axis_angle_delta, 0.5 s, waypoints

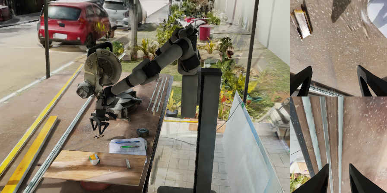R 271 -585 129, 0 -14 -99, 100 -1 1, 29. L 499 296 79, 17 17 -97, -75 66 -1, 66. Camera 12 1789 853, 13 -93 -34, -99 -14 0

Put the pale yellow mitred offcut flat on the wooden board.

right position: 0.0 0.0 0.0; rotation: -0.08 -0.19 0.98 0.1; gripper: 3.0
left position: 1.7 -6.6 -1.8; rotation: -0.69 0.58 0.43 3.8; gripper: 6.8
